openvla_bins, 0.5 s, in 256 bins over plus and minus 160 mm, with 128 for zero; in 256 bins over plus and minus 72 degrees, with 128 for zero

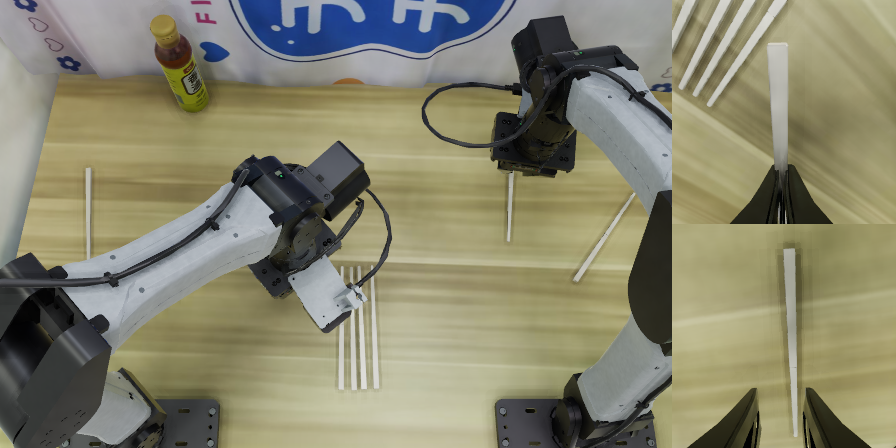R 250 -80 868, -1 28 96, 99 16 -4, 27. L -49 60 809, 2 34 94, -77 60 -20, 5. Camera 854, 0 -33 -94

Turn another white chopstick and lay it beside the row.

131 129 132 127 128 128 73 141 185 131 127 140 176 0
